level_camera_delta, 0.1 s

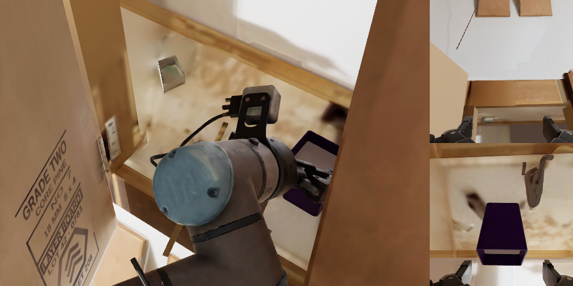R 120 636 498, 47 64 60, -79 1 61, 88. L -431 663 428, 46 52 72, -83 -3 56, 88. Camera 764, 0 77 64, 100 0 0

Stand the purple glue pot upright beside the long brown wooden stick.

R502499499501501499501
